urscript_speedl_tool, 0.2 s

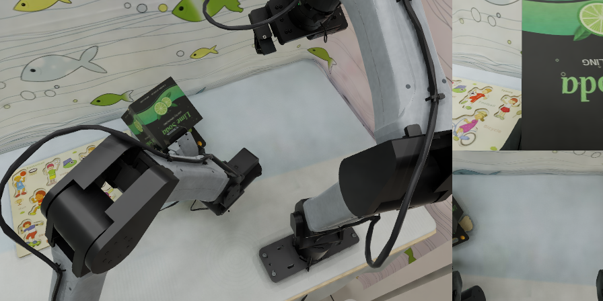R 102 397 477, -18 88 43, 92 -1 40, 98. L -138 615 388, -73 10 67, 68 2 73, 2. Camera 709, 0 85 53, 100 0 0

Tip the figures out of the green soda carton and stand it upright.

speedl(in_tool([0.000, 0.000, 0.000, 0.00, 0.00, 0.00]), a=5) # right
rq_move(0) # right
speedl(in_tool([0.009, -0.017, 0.036, 0.10, 0.03, -0.02]), a=5) # left
rq_move(255) # left
